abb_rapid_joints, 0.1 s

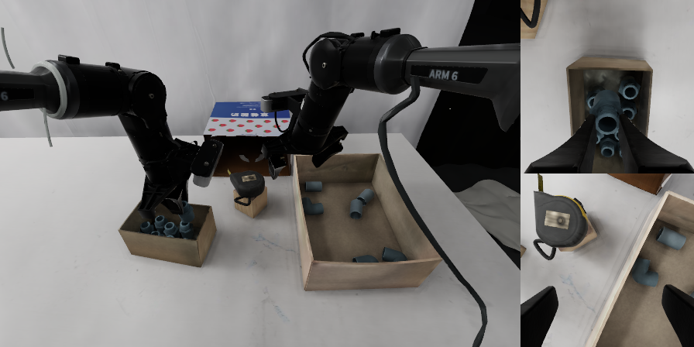R joints 23 107 -89 5 60 0, 383 -91 163, 25 17 -95, 43 -90 -5, 92. L joints -19 100 -76 -2 64 72, 315 129 128, 7 -5 -100, -99 13 -8, 18. Camera -33 -29 482, 77 1 -63, 1 -100 -1
T_ROB_R: MoveAbsJ [22.5,107.2,-88.9,5.0,59.6,-0.4], vmax, fine, tool0;
T_ROB_R: g_MoveTo 91.9;
T_ROB_L: MoveAbsJ [-19.3,100.4,-75.9,-2.5,64.2,71.7], vmax, fine, tool0;
T_ROB_L: g_MoveTo 18.4;

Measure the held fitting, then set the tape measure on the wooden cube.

T_ROB_R: MoveAbsJ [22.1,106.3,-88.5,5.7,60.0,-1.5], vmax, fine, tool0;
T_ROB_R: g_MoveTo 92.4;
T_ROB_L: MoveAbsJ [-20.5,105.5,-79.0,-1.7,64.8,71.7], vmax, fine, tool0;
T_ROB_L: g_MoveTo 0.0;
